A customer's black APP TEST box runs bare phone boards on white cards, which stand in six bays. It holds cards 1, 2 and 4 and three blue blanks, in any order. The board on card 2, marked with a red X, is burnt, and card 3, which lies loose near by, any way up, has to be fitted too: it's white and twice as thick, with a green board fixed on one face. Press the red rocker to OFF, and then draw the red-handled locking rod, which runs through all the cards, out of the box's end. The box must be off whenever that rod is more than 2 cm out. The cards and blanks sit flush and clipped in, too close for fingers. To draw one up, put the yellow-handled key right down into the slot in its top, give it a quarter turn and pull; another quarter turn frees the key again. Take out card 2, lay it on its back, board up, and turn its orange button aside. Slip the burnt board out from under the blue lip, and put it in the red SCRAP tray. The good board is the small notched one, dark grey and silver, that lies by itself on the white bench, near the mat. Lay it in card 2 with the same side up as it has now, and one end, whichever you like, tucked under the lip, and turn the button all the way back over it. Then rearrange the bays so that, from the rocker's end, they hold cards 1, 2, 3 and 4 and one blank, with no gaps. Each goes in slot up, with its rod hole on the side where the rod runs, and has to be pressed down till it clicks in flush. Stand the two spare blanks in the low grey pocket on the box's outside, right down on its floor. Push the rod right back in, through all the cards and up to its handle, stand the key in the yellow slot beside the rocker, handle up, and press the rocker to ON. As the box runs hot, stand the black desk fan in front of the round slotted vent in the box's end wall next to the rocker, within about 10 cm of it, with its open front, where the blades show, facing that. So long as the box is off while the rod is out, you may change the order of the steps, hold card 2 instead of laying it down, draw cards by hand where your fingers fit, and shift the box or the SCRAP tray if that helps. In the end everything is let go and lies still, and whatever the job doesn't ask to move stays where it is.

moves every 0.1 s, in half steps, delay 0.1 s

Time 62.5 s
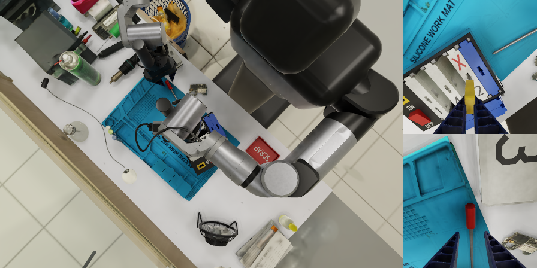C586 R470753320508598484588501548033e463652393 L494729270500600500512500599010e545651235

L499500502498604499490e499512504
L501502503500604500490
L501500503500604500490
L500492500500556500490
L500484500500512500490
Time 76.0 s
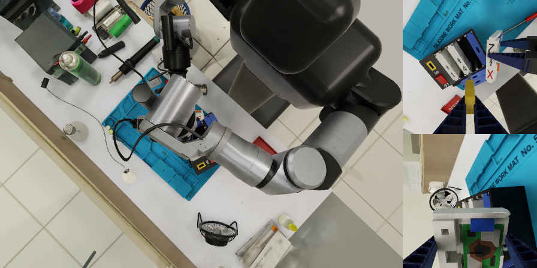C586 R486727282499543410491590543080e489677410 L492690269500600499502501600010e545627241

R485510516522498504490
R483514511522496504490
R481516510524496505490
R478516507522496504490
R479516505519496505490
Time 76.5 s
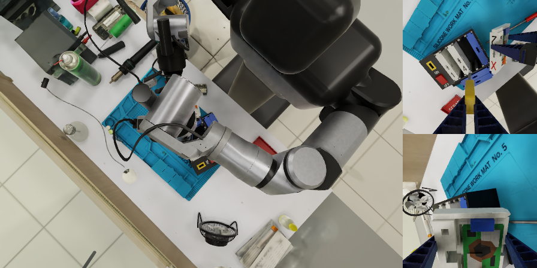C586 R482731287500563423487577563080e483675407 L492690269500600499502501600011e545627241

R477520504520498504490
R481516504518498503490
R481516504516498502490
R481520504519498501490
R477520504521498502490
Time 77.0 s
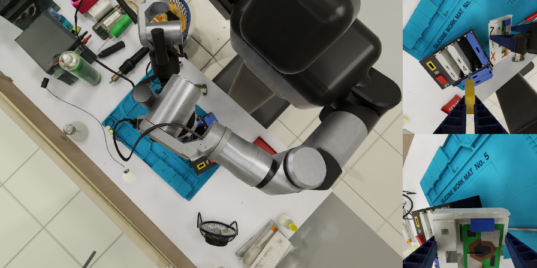C586 R477736288500575434484565574080e475675400 L492690269500600499502501600011e545627241

R480514501518498503490
R480516503518498503490
R480520503518496503490
R478520502519496501490
R484516502517498500490
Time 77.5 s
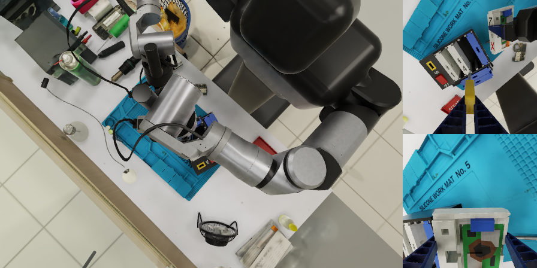C586 R472741289499586449480550584080e468676390 L492690269500600499502501600011e545627241

R482516502516498502490
R481520504519496501490
R478522502521496502490
R480516501517498500490
R482516502517498500490
